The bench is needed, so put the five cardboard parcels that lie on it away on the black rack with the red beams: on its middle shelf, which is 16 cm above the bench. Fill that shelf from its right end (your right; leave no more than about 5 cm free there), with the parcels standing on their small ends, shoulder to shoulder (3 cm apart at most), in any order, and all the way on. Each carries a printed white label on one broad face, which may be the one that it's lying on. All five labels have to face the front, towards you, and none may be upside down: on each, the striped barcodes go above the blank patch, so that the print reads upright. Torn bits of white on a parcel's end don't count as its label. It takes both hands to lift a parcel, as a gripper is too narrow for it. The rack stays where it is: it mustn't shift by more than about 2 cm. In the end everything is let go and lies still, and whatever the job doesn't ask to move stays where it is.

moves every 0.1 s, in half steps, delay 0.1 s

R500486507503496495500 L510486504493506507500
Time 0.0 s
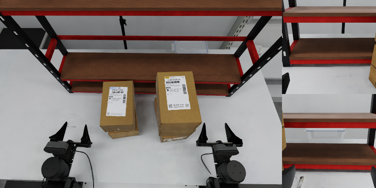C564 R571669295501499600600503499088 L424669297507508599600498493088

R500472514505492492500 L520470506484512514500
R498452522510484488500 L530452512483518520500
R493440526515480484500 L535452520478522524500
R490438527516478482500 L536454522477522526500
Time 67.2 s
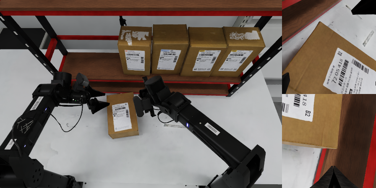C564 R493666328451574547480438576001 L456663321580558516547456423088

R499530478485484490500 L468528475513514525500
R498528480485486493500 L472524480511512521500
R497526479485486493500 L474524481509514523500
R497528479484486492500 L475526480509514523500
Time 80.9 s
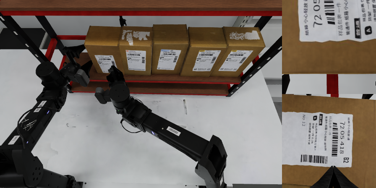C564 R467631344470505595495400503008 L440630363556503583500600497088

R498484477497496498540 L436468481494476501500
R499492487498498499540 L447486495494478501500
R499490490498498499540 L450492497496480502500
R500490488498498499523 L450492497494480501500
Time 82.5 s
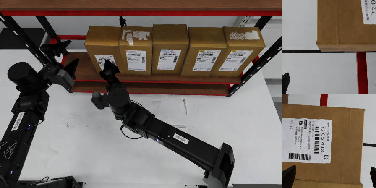C564 R466624337468506594495400504087 L433616353551502586500600497088

L462508512496482500500
L469506511497484501500
L481504507497490501500
L490502505
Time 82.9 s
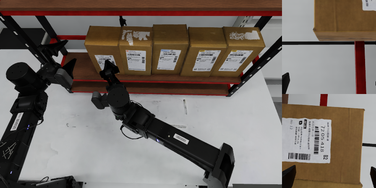C564 R466624336468506594495400504087 L429617354546504589501600496088

L494500501
L496500502
hold
hold
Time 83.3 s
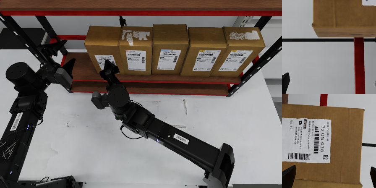C564 R466624336468506594495400504087 L428617354544504590500600495088

hold
hold
hold
hold
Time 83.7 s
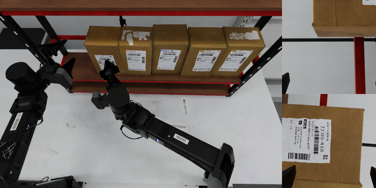C564 R466624336468506594495400504087 L428617354544504590500600495088

hold
hold
hold
hold
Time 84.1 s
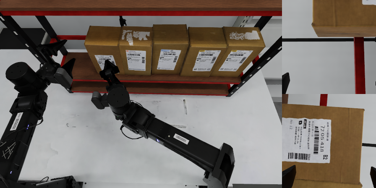C564 R466624336468506594495400504087 L428617354544504590500600495088

hold
hold
hold
hold
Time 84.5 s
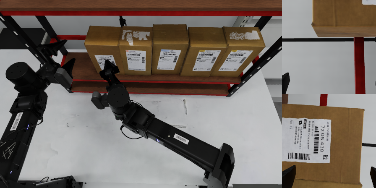C564 R466624336468506594495400504087 L428617354544504590500600495088

done
